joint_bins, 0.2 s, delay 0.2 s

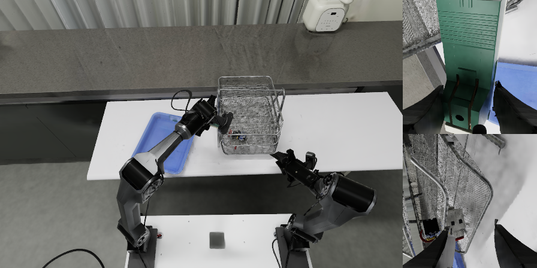R joints -29 87 -14 -70 -54 115, 291 -271 99, 79 42 -44, -40 -20 -90, 36. L joints -41 106 -103 20 64 68, 392 30 255, 56 -5 -83, -75 40 -53, 43. Camera -165 43 956, 56 1 -83, -1 -100 -2

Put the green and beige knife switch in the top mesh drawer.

128 128 128 128 128 128 91 125 135 121 130 122 126 0
